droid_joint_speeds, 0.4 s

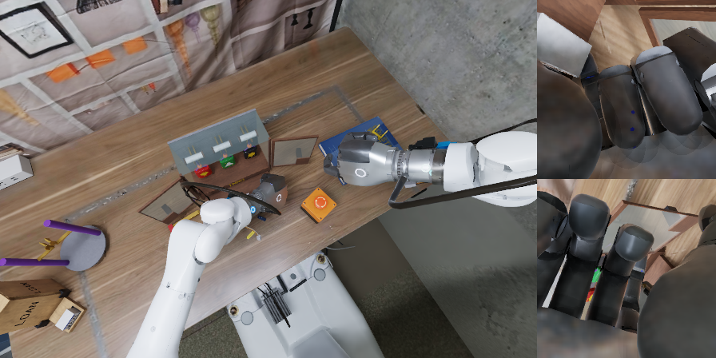R joints -58 -67 18 -130 -66 60 25, 482 -263 254, 65 -36 -67, -48 -87 0, 51, tips -55 -129 241, -53 -193 241, -11 -127 172, 11 -127 167, 23 -134 139. L joints 9 19 59 -77 117 -48 15, 557 -88 32, 72 -2 -69, -3 -100 0, 41, tips -75 140 221, -76 194 222, -32 148 128, -13 151 125, 2 166 111. Camera 351 12 776, 29 -16 -94, -47 -88 0

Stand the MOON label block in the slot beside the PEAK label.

[0.00, 0.00, 0.00, 0.00, 0.00, 0.00, 0.00, 0.44, 0.000, 0.000, 0.000, 0.000, 0.000, 0.000, 0.000, 0.000, 0.000, 0.000, 0.000, 0.000, 0.000, 0.000, 0.000, -0.01, -0.01, 0.01, 0.02, 0.01, 0.02, 0.02, 0.43, -0.005, -0.008, 0.000, -0.002, 0.005, 0.000, 0.000, 0.000, 0.000, 0.000, 0.000, 0.000, 0.000, 0.000, 0.000]
